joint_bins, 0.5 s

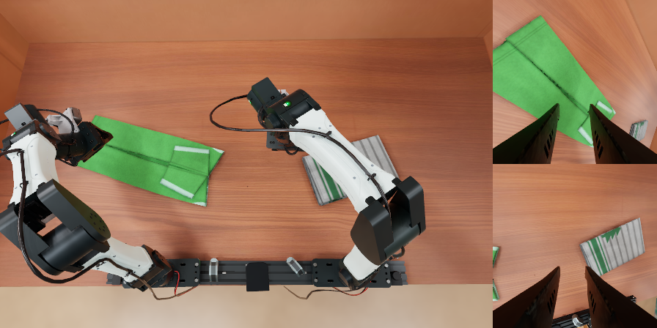R joints 34 103 90 -72 17 38, 319 -94 160, 23 -21 -95, -12 -97 19, 36. L joints 37 102 74 -49 29 2, 342 410 123, 47 -26 -84, 41 -78 47, 37. Camera 12 12 890, 32 1 -95, 0 -100 -1

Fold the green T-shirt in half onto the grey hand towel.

148 161 159 126 122 171 100 134 149 156 110 118 171 102
